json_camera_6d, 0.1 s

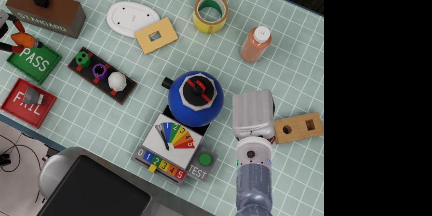R 175 32 843, -2 22 98, -2 -98 22, 71, tips -14 49 150, -28 133 147, -27 76 81, -46 83 80, -63 89 75. L -359 -176 1005, 72 15 68, -3 -97 25, 34, tips 13 68 143, 28 118 141, 26 80 79, 43 81 74, 61 89 69. Camera 1109, 0 -22 -98
{"right": {"position": [0.175, 0.032, 0.843], "rotation": [-1.000, 0.012, -0.021, -0.016, -0.976, 0.216], "gripper": 0.071, "thumb": [-0.014, 0.049, 0.150], "index": [-0.028, 0.133, 0.147], "middle": [-0.027, 0.076, 0.081], "ring": [-0.046, 0.083, 0.080], "little": [-0.063, 0.089, 0.075]}, "left": {"position": [-0.359, -0.176, 1.005], "rotation": [-0.694, 0.203, 0.691, -0.035, -0.968, 0.250], "gripper": 0.034, "thumb": [0.013, 0.068, 0.143], "index": [0.028, 0.118, 0.141], "middle": [0.026, 0.080, 0.079], "ring": [0.043, 0.081, 0.074], "little": [0.061, 0.089, 0.069]}}

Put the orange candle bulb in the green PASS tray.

{"right": {"position": [0.175, 0.032, 0.843], "rotation": [-1.000, 0.011, -0.021, -0.016, -0.976, 0.216], "gripper": 0.077, "thumb": [-0.014, 0.050, 0.150], "index": [-0.028, 0.132, 0.147], "middle": [-0.027, 0.076, 0.081], "ring": [-0.046, 0.083, 0.080], "little": [-0.063, 0.089, 0.075]}, "left": {"position": [-0.376, -0.174, 1.032], "rotation": [-0.631, 0.175, 0.756, 0.013, -0.972, 0.235], "gripper": 0.000, "thumb": [0.013, 0.067, 0.143], "index": [0.028, 0.117, 0.141], "middle": [0.026, 0.080, 0.079], "ring": [0.043, 0.081, 0.074], "little": [0.061, 0.089, 0.069]}}
